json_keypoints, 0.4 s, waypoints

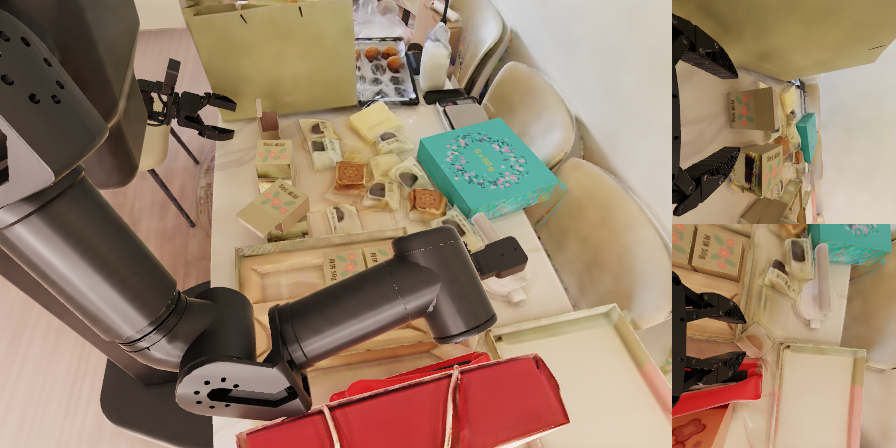R 500 -236 120, 33 5 -94, 13 -99 -1, 46. L 116 417 95, 93 -5 -37, -6 -100 -1, 103. Camera 243 -513 838, 9 59 -80, 99 -15 0
{"right": {"points": [460.0, -242.3, 233.2, 495.1, -203.6, 120.2, 503.9, -269.3, 119.9]}, "left": {"points": [5.1, 422.9, 139.4, 112.6, 355.3, 94.2, 120.0, 478.0, 95.3]}}

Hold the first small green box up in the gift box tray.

{"right": {"points": [459.9, -241.9, 233.2, 495.1, -203.9, 120.2, 503.7, -268.4, 119.9]}, "left": {"points": [2.8, 419.7, 114.5, 117.0, 356.5, 81.0, 119.1, 479.1, 81.3]}}
